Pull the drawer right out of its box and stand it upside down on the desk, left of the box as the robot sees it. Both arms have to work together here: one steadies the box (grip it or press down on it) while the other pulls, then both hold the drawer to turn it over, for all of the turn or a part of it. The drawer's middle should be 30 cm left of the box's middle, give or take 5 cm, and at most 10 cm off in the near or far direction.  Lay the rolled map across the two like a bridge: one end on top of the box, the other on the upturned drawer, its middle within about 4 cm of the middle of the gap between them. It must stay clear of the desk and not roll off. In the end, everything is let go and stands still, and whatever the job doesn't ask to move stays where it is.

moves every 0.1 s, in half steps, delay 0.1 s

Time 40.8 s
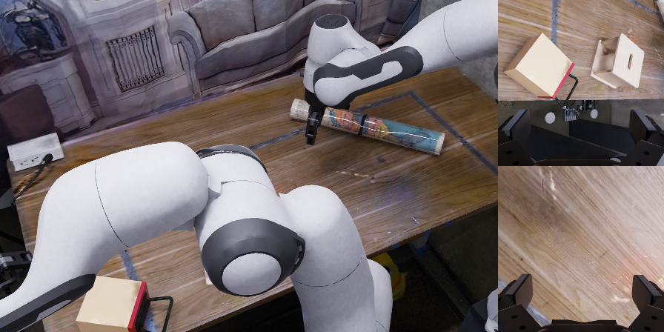C546 R542750524497600503470502405082e624638448 L408706380542573553569436534083e495639364

R586506528491502499500
R572506515491502499500
R573510518491502499500
R573514522490502501500
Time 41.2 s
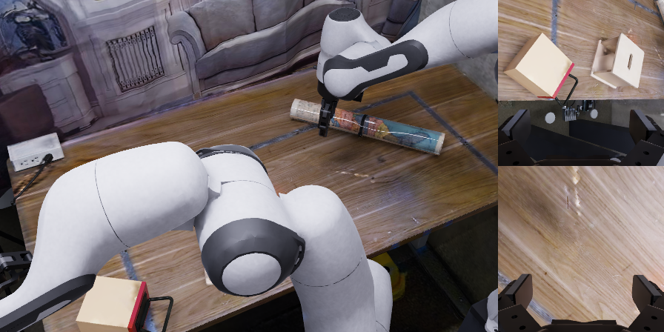C546 R551751532498600504468503405082e625638450 L408706380542573553569436534083e495639364

R578516530490502501500
R564514522490502501500
R562514528492502502500
R561514534492502502500
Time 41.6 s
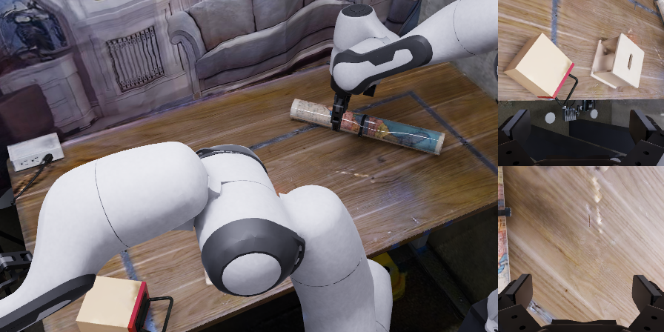C546 R561753539500600503466503406082e627639452 L408706380542573553569436534083e495639364

R565516543492502502500
R552514531491502504500
R554516535491502504500
R557518537491502504500
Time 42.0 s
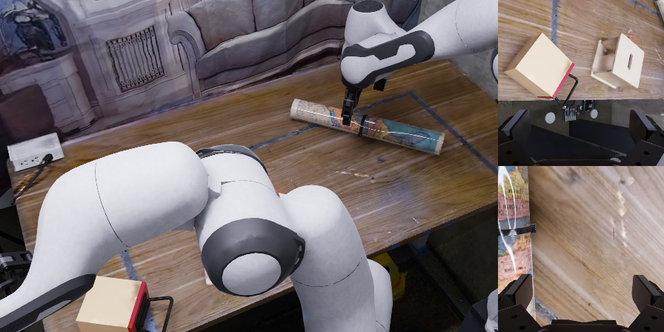C546 R569755547500600503464503407082e628640456 L408706380542573553569436534083e495639364

R562518544491502504500
R552514531491500504500
R552514534491500504500
R552514531491500504500
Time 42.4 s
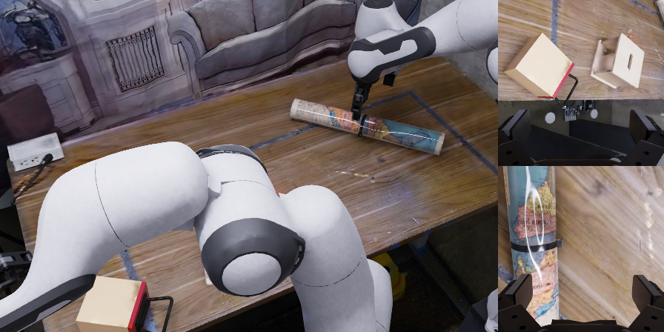C546 R577758555501600503463503407082e629643460 L408706380542573553569436534083e495639364

R548512529491502504500
R546512525491502504500
R537508515491500504500
R530506509491500504500
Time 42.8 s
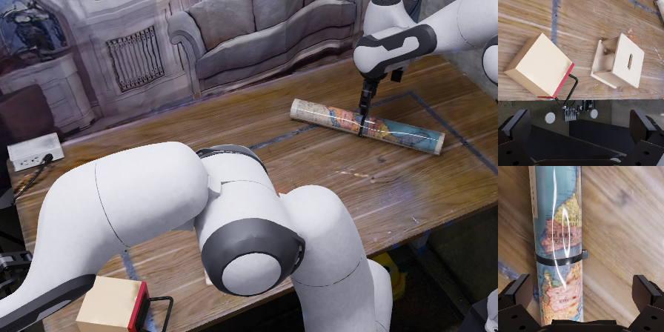C546 R583760563502600503461504408082e629645464 L408706380542573553569436534083e495639364

R524504503490500506500
R522502499490500506500
R521500496490500506500
R522500494491500504500
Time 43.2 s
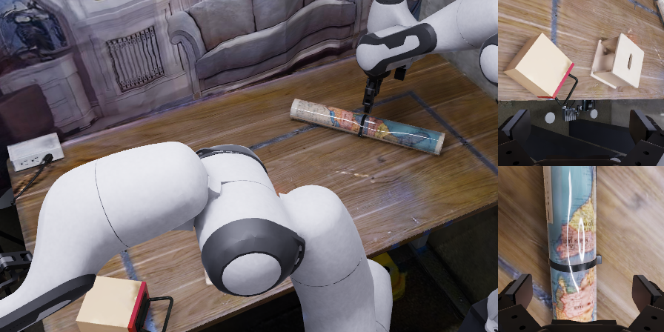C546 R586761566502600504461504408082e629647466 L408706380542573553569436534083e495639364

R522500494491500504500
R522500494490500506500
R520500491490500506500
R517498487490500506500
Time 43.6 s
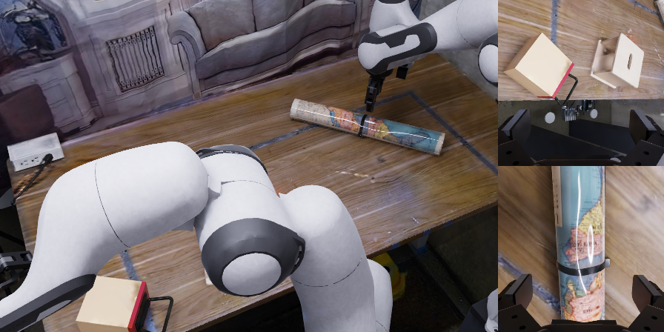C546 R588762569502600504460504408082e630648467 L408706380542573553568436534083e495639364

R513498482488498504500
R510496480490498506500
R508496479490498506500
R508494479490500506500
